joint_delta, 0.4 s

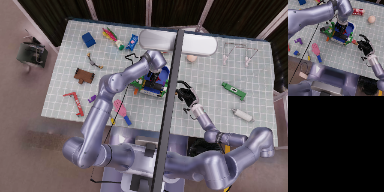R joints 29 -85 13 -101 -67 48 78, 387 -113 180, 43 69 58, 84 -8 -53, 69, tips -34 85 125, -48 139 140, -41 79 80, -55 82 68, -71 77 58. L joints -105 -94 -24 -36 71 -64 -31, 394 19 137, -72 -13 -68, 70 -11 -71, 39, tips 11 98 125, 30 126 150, 33 77 94, 46 80 80, 63 78 73. Camera 20 15 1177, 28 4 -96, 14 -99 0

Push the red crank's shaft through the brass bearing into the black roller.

R502505485497515537364433t510512477i503464490m500500500 L500500500500500500500507t500500500i500500500l500500500
